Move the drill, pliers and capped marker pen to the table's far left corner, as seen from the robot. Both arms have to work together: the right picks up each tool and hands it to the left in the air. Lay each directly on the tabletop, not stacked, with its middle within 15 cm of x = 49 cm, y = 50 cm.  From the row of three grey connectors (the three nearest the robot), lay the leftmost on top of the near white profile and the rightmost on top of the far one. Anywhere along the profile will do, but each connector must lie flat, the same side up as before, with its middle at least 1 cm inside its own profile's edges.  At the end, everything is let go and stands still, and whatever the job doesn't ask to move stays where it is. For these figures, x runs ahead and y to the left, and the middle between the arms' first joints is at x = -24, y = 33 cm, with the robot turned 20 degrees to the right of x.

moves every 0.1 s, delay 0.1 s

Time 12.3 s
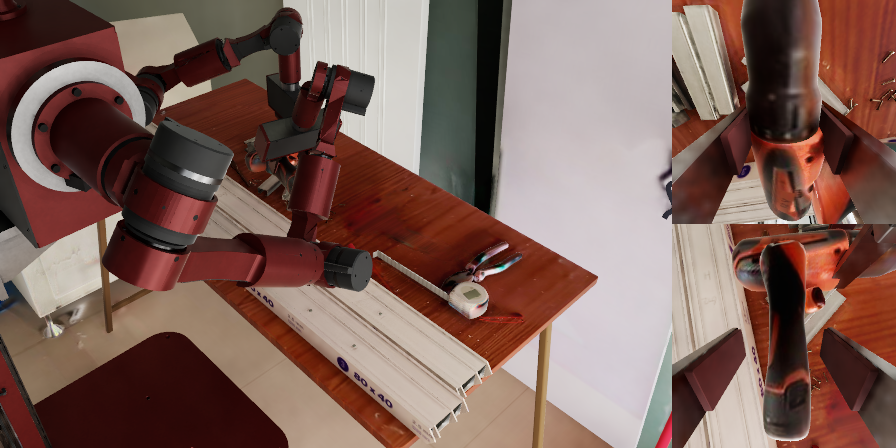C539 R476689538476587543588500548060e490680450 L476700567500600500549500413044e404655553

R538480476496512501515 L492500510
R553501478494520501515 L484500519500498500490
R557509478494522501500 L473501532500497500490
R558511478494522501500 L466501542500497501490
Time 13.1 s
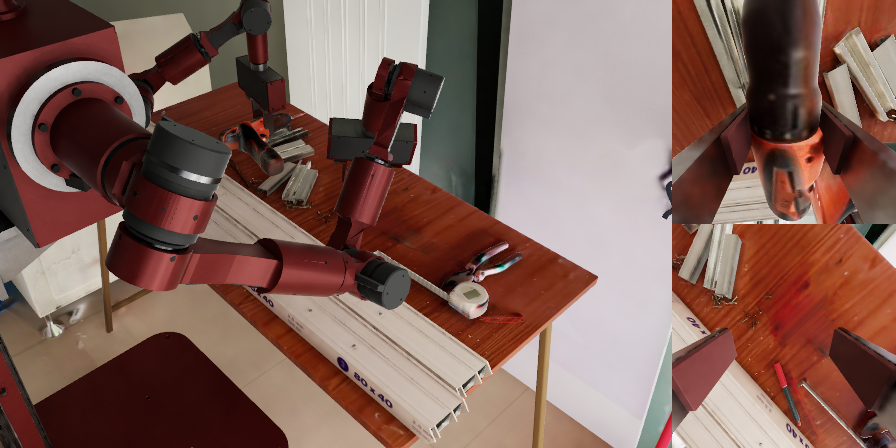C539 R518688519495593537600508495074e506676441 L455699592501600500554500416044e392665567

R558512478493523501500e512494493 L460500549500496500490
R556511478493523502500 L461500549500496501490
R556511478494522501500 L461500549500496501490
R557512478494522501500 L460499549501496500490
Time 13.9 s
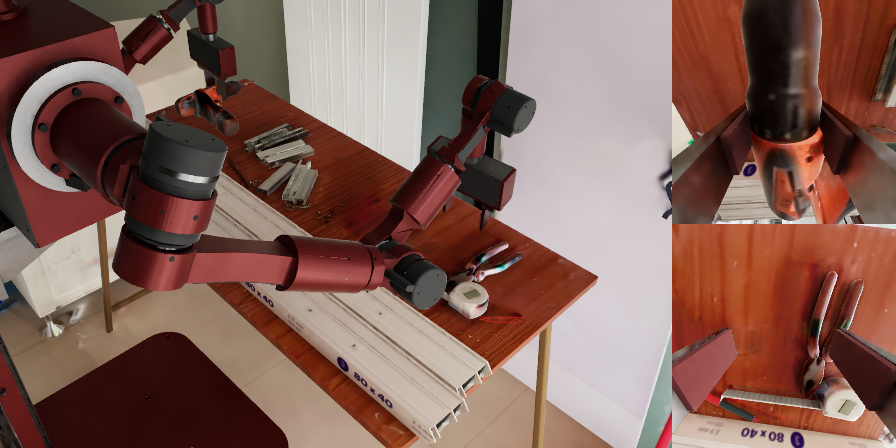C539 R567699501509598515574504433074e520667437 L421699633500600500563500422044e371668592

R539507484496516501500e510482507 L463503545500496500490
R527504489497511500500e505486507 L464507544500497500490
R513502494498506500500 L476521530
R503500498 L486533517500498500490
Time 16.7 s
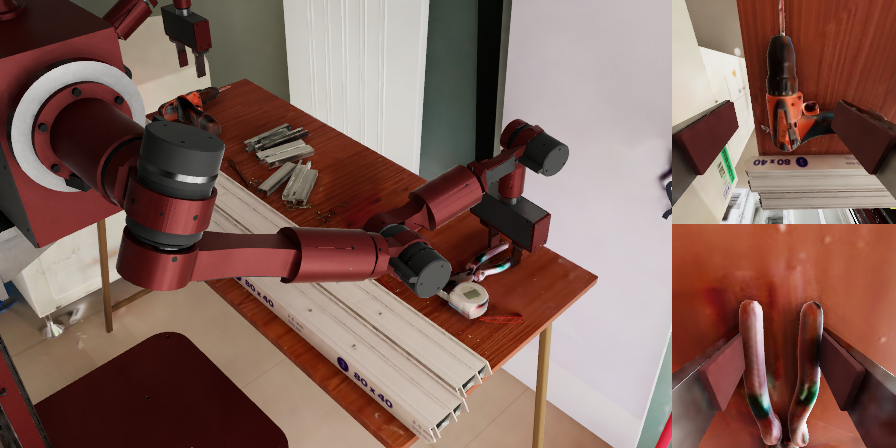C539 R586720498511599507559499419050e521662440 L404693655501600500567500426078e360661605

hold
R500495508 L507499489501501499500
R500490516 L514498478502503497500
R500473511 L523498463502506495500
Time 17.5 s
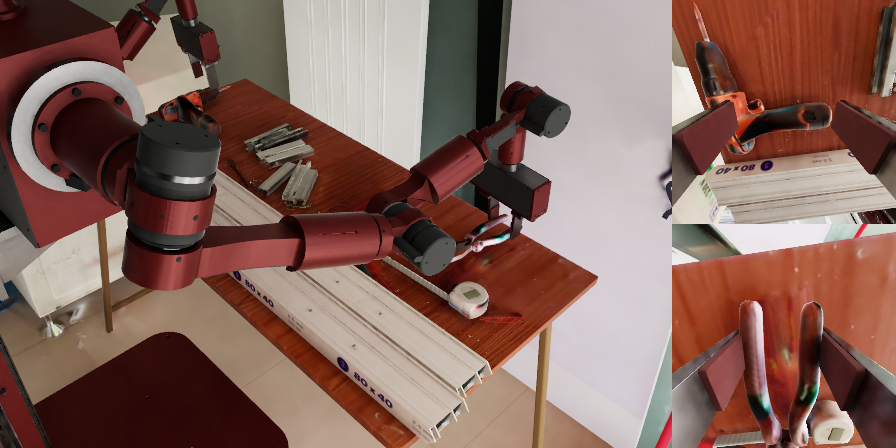C539 R582703503510599506557499418050e521656446 L418691632513599505557497418078e367671592

R446495526500509500490 L535497445503509493500
R441500529500509500490e459518525 L533497445502509493500
R440502529500509500490e457515526 L533497445503509493500
R439502529500510500490 L534497445503509493500
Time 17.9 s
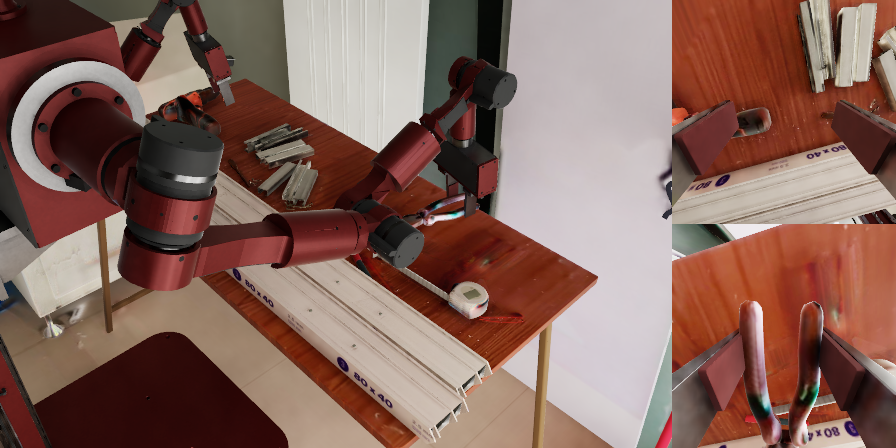C539 R560699513512599505545499410050e509660455 L433689608524597507545495411078e373677577

R441502528500510500490 L534497444502509493500
R441501528500509500490 L534497445503509493500
R441501528500509501490 L534496446503508493500
R441501528500510501490 L533496445503508493500
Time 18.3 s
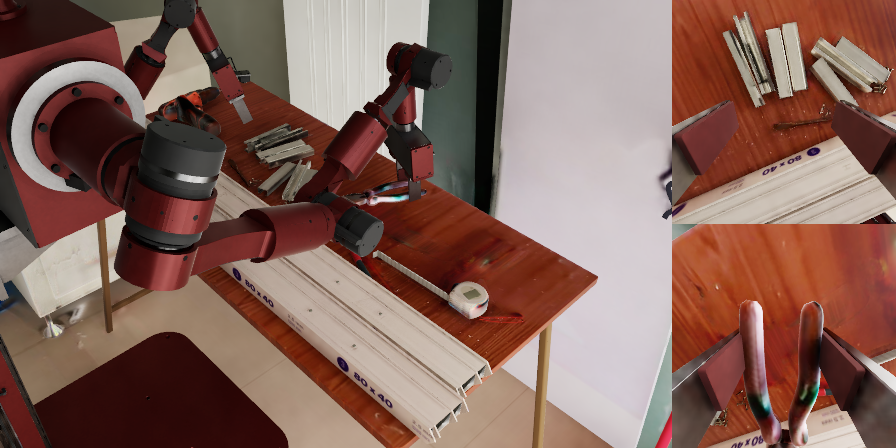C539 R535698525513599503529500404050e492663464 L448687585535594508533496406079e378681564

R441501528500510500490 L533496445503509492500
R443501527500509500490 L533496445503509493500
R445501526500508500490 L534496445503509493500
R458500519500506500490e467491513 L533496448503508493500
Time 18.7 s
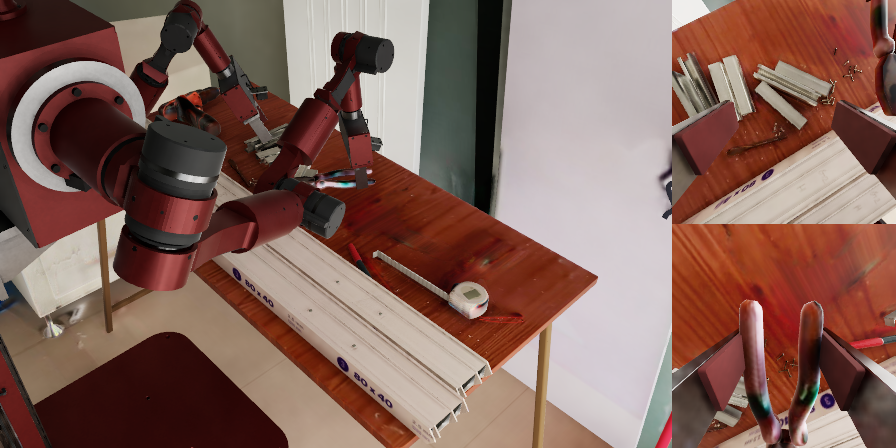C539 R510699537512599501514499401050e476661471 L463685561546589507520497402079e382682552

R469500514500504500490e474492510 L530497450502508493500
R484500507 L523497461502506495500
R496499502 L517498472502504497500
L509498486501502498500
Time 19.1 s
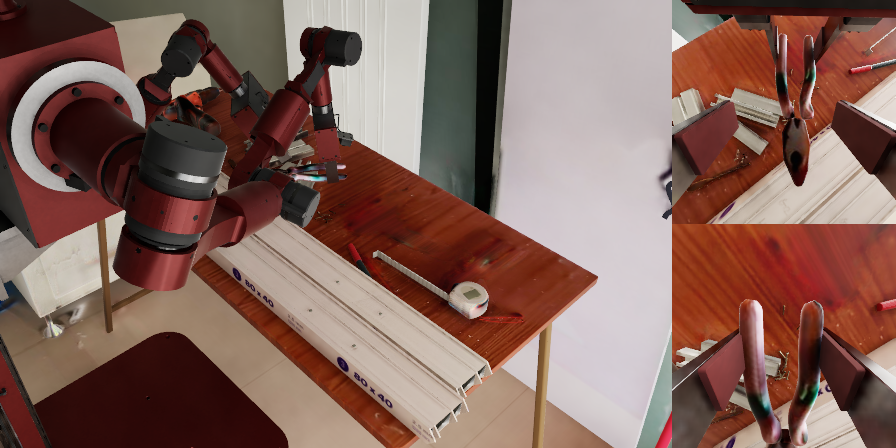C539 R498700541513599500509499400050e467659475 L474684542554584505509500400079e384682544

L501499497e500501493
Le500501494
hold
hold
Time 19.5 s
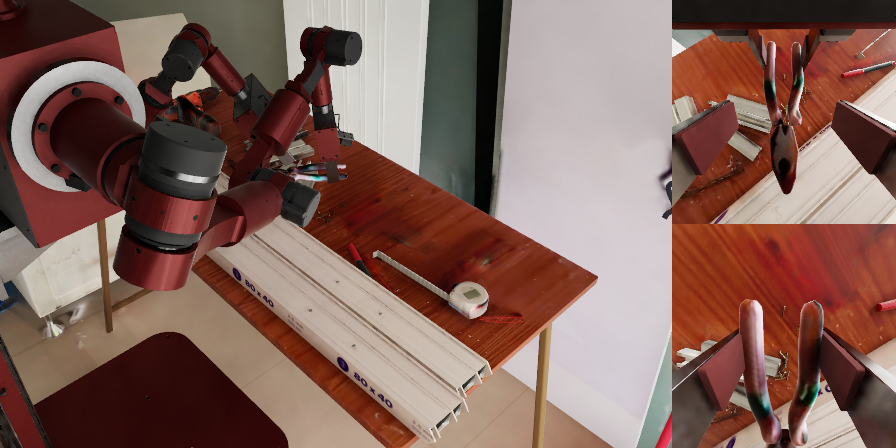C539 R499700541513599500509499400050e467659475 L476684540555583505508500400079e384682542

hold
L503510501
L507520501
L508525501500501500500
L509527501
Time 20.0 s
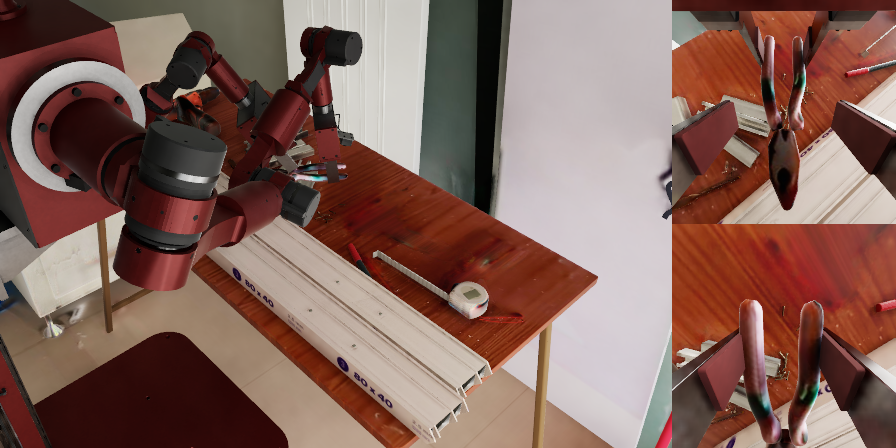C539 R499700541513599500509499400050e467659475 L478689540555583505508500400079e383683542

L509523501e494506490
L509517501e497503488
L505509500499500500460
L501502500500500500460
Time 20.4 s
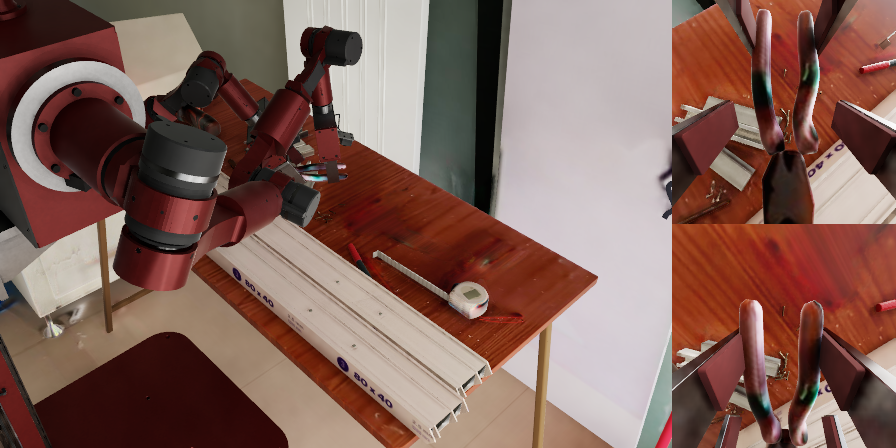C539 R499700541513599500508499400050e467659475 L482698540555583504507500400066e380686540

L500500500500500500460
L500500500500500500460
L500500500500500500460
L500500500500500500460
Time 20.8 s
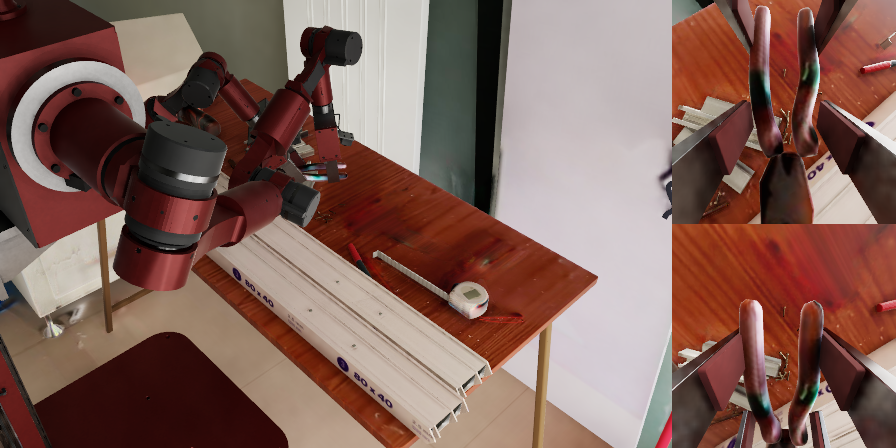C539 R499700542513599500508499400050e467659475 L482698540555583504507500400053e380686540

R500500500500500500527
R500500500500500500527
R505489500500500500516
R510479500
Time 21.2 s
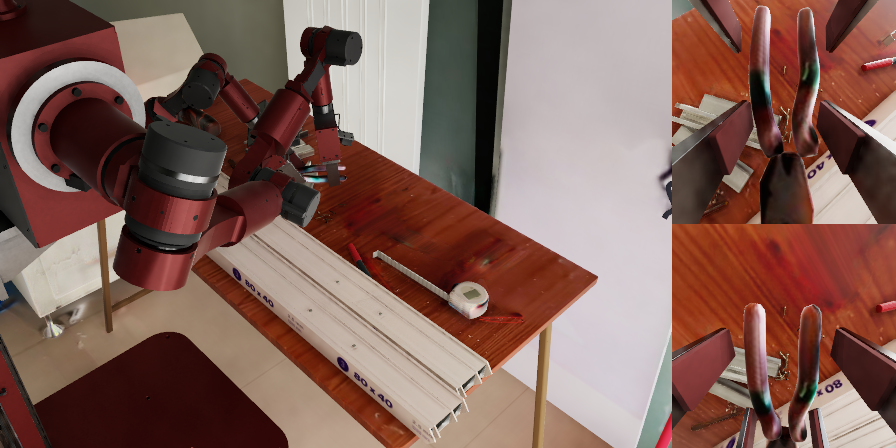C539 R499699542513599500509499400077e468659475 L481699540554584504507500400053e380686539

R514480488500486500460 L496500512500498500490
R516485476499472501460 L491500524500496500490e495504502
R513497469499467501478 L485500540500493500490e491505508
R509507465499464501489e511529477 L481501551500491500490
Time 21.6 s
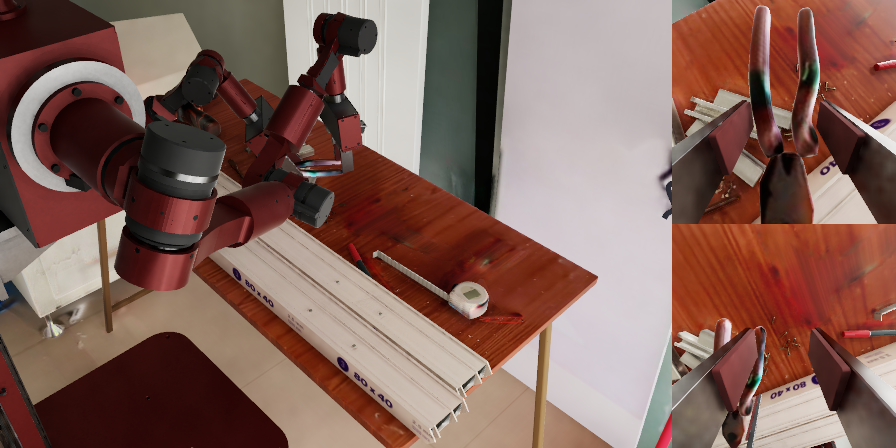C539 R506690535512599503538499407037e474660473 L479699548554584506512500401053e378687541

R508511463498463501500e513529474 L479501557500490500490
R509511464498463501500 L478501559500490500490
R509510464499463501500 L477500559500490500490
R509510463499463501500 L477500559500489500490
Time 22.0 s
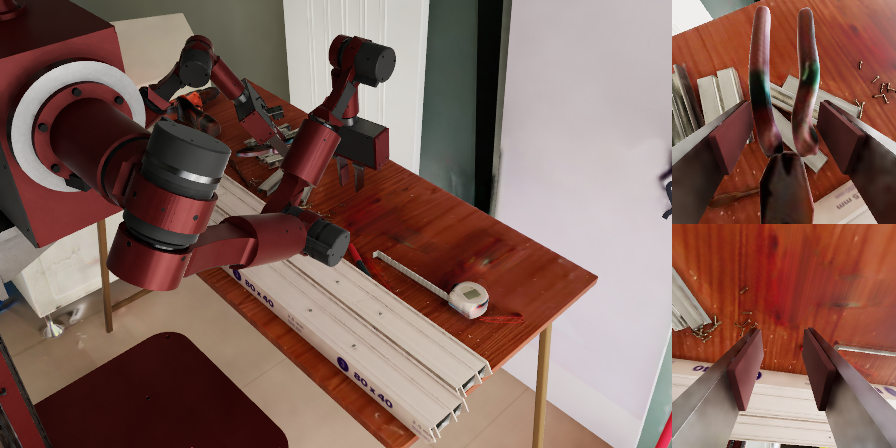C539 R509694520507599507583498445031e481672461 L469699572553584514527500404053e373689549

R508510463498463501500 L478500558500490500490
R509510463498463501500 L478500559500490500490
R508509465499464500500 L478499559500489500490
R508509467499466500500 L478499559500489500490
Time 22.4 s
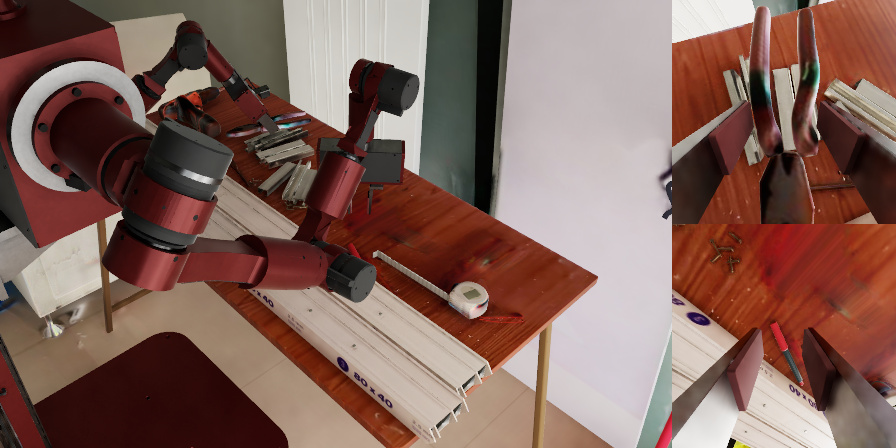C539 R513698505501600508600499501031e492679448 L459699598550584522542500409053e368689560

R506507475499475501500 L478500559500490500490
R505505482499483501500 L478500559500490500490
R503502491499492500500 L477500559500490500490
R501501497 L477499560501490500490
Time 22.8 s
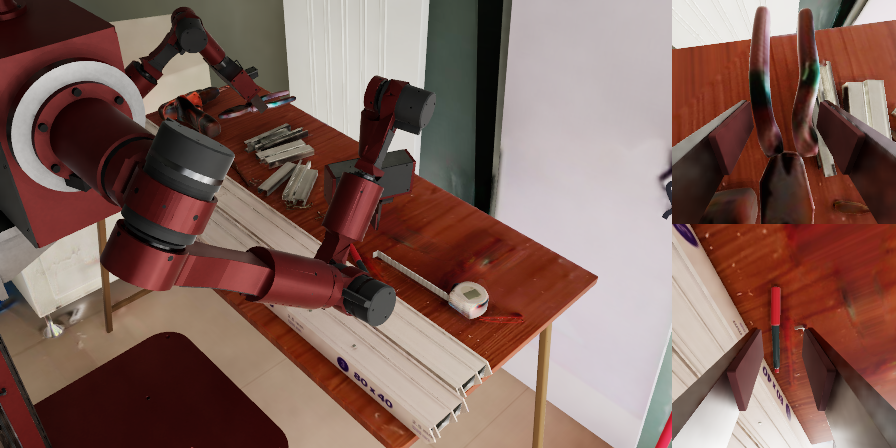C539 R515700496498600506593500536031e499682439 L450699623546584530555499417053e364687570

L478504556501490500490
L480509552500490500490
L487523535500494500490
L493535518500497500490
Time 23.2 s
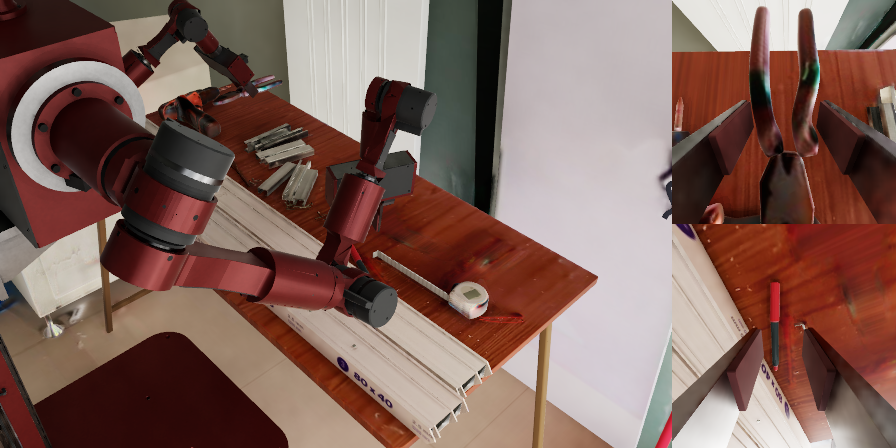C539 R516700495498600506593500536031e500682438 L441702646541583537566500425053e360685578

L496534507
L498527501
L500520500
L499517500
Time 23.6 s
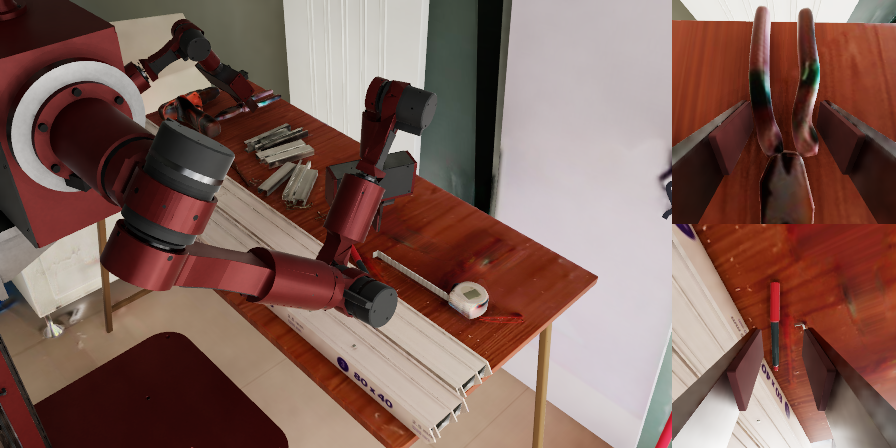C539 R516700495498600506593500536031e500682438 L440716649541584537567500426053e355688577

L500508500
hold
hold
hold
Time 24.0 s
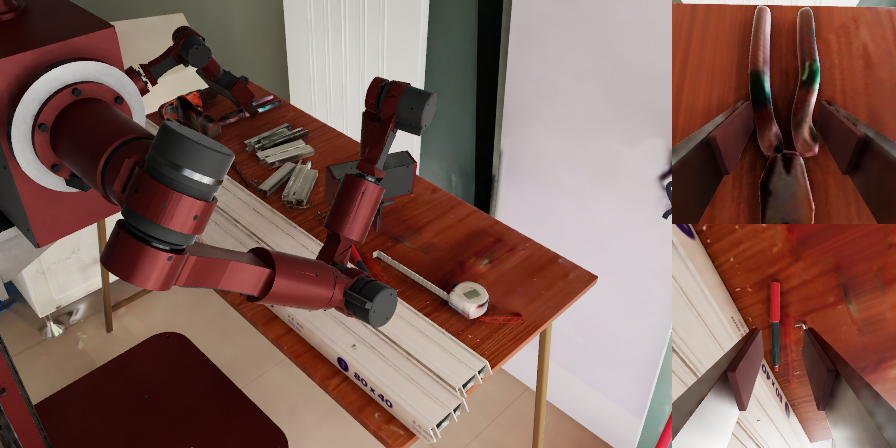C539 R516700495498600506593500536031e499682438 L440719649541584537567500426053e354689576

R494513503 L500500500500500500522
R488526506500501500500 L500499500500500500522
R490534504 L500486500500500500513
R495539502 L500475500
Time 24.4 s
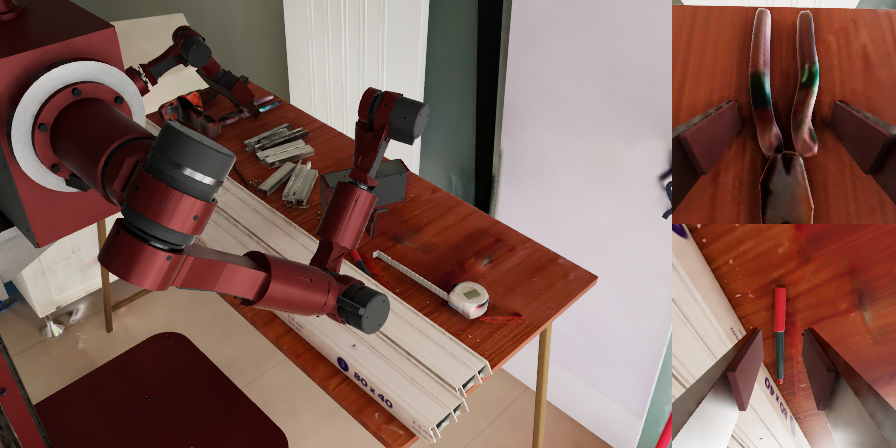C539 R512708497498600507593500536031e496685436 L440717649541584537567500426075e355688577

R497533500 L500461500
R499524499 L500451500
R500512499500501500470 L500458501
R500503499500501500470 L501469501
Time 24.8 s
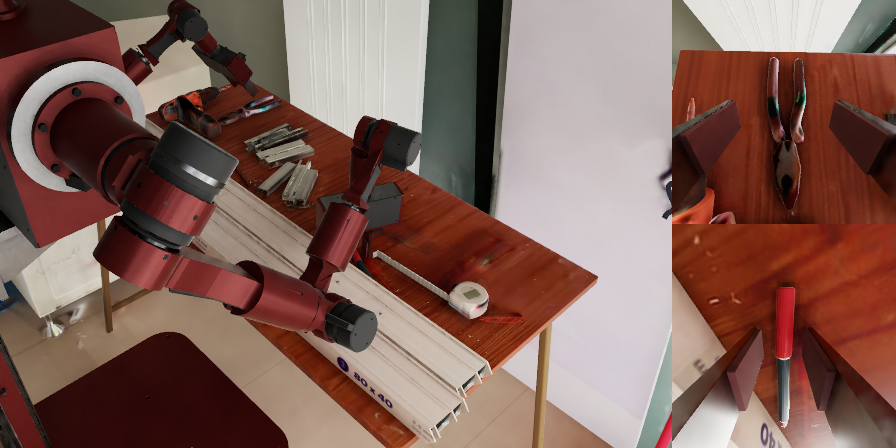C539 R511720497497600506594500535022e491690432 L440700650541583537568500427075e359684581

R500501500500500500487 L501483500
R500500501500500500487 L500496500
R500500500500500500487
hold
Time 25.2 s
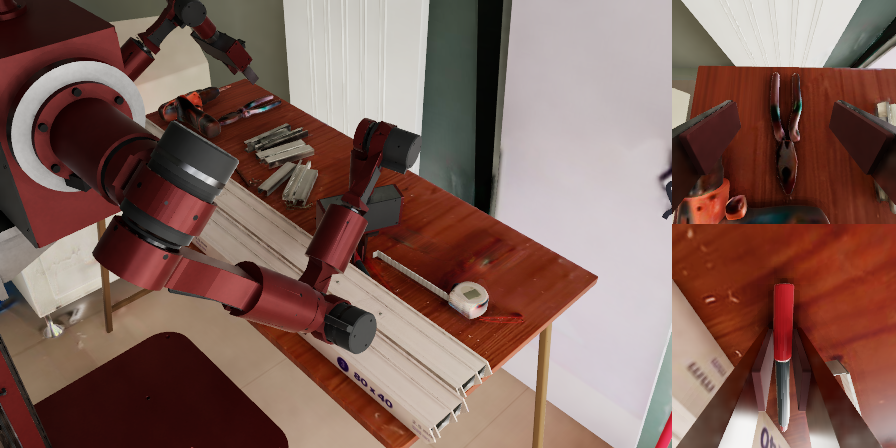C539 R511720497497600506594500535014e491690431 L440694650541583538568500427075e362681583

hold
R500488500 L503499488500502500460
R500475500 L506498476500504500460
R500463501 L509498461500507500480
R500454502 L512497449500510500492
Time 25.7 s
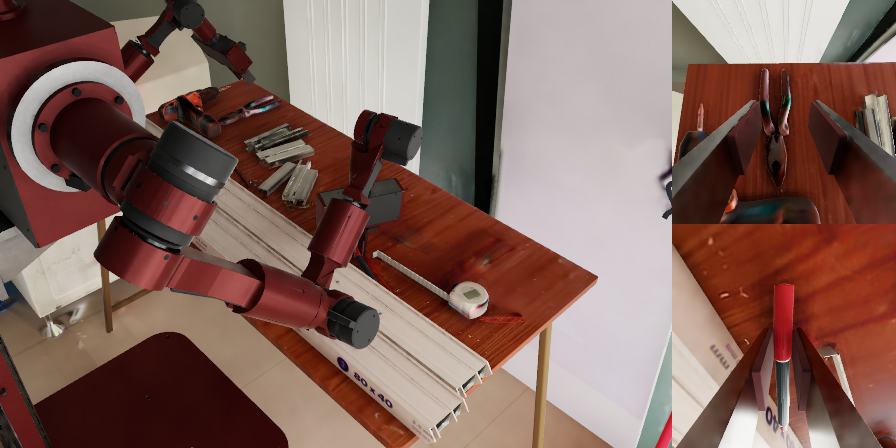C539 R511714496497600505594501534014e492688434 L442693643543583536564500424037e363683580

R495461512500515500490 L514497444500511500500
R489471522500528500490 L514497442500511500500
R485485529501534500490 L514497441500511500500
R484497532501538500490 L514496442500511500500
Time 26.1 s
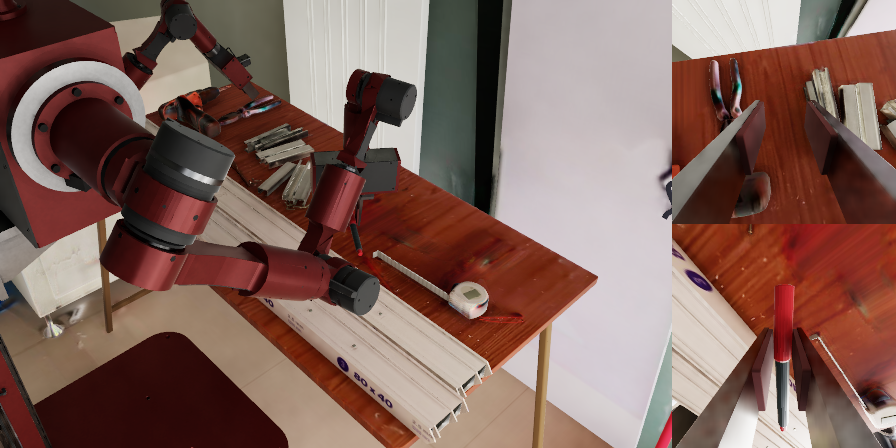C539 R508699502499600506600500505014e491681446 L448691618548583528551500414033e365687571

R483500532500538500490 L514496441500511500500
R483500532500539500490 L514497441500511500500
R482500532500539500490 L514497442500511500500
R482501532500539500490 L514496441500511500500
